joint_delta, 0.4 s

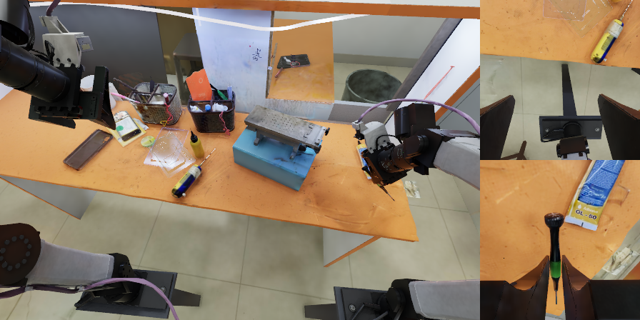R joints -1 86 55 -36 -2 -32, 314 -329 66, 40 3 -92, 48 -86 18, 13. L joints 11 86 111 -88 5 10, 276 355 302, 47 0 -88, 0 -100 0, 87. Camera -21 8 624, 56 8 -83, 8 -100 -4

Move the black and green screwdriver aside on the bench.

R437394304593454420487
